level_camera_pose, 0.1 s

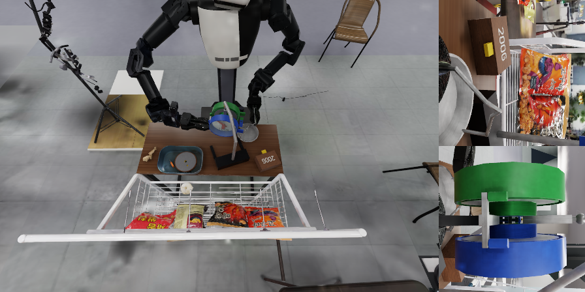R -48 779 527, 99 5 -16, -16 -1 -99, 11. L 214 859 593, 1 25 -97, -100 -1 -1, 4. Camera 953, 0 89 46, 100 0 0
R488695382599505484484499401011 L554715398501525403400499499004

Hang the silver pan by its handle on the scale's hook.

R488695382599505484484499401000 L550713392478523405403500522000
